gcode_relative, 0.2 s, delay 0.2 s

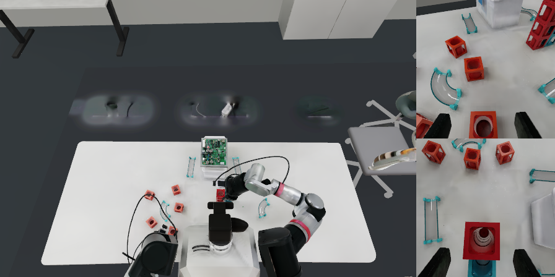R 311 -49 204, 1 53 -85, 100 -2 0, 66. L 127 248 117, 79 -31 -53, -37 -93 0, 66. Camera -89 17 1425, 51 2 -86, 0 -100 -2

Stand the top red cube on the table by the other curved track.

T1 G91 G1 X-0.2 Y3.8 Z-7.5 A0.0 B0.0 C0.0 S66.4
T2 G91 G1 X0.0 Y0.0 Z0.0 A0.0 B0.0 C0.0 S66.7
